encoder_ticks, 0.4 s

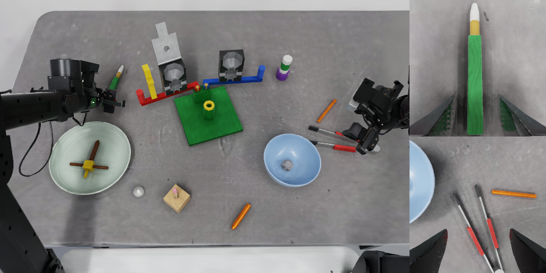R joints -13 81 62 -49 -20 -63, 325 -324 134, 35 21 -91, 79 -59 17, 60. L joints 0 113 62 1 10 11, 478 281 20, 61 -16 -77, -24 -97 0, 38. Camera -9 14 713, 46 -1 -89, -1 -100 0
1901,2972,2758,1489,1822,1329,60,2051,3332,2755,2060,2165,2173,38

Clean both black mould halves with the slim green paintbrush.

1977,2806,2665,1581,1867,1593,60,2049,3357,2766,2076,2163,2169,33
